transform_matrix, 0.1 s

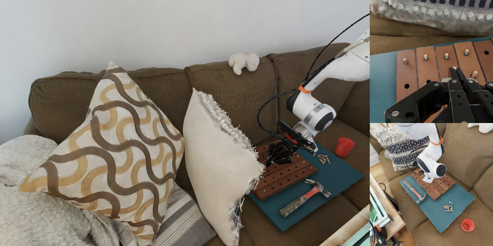R 462 63 137, 1 76 -65, 99 -8 -7, 4. Camera 1 733 880, 70 -37 -60, -43 -90 5
matrix: 0.102 0.995 0.013 0.462 0.650 -0.077 0.756 0.063 0.753 -0.069 -0.655 0.137; gripper: 0.004

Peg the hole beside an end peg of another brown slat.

matrix: 0.014 1.000 0.007 0.466 0.583 -0.014 0.812 0.070 0.812 -0.007 -0.584 0.118; gripper: 0.000
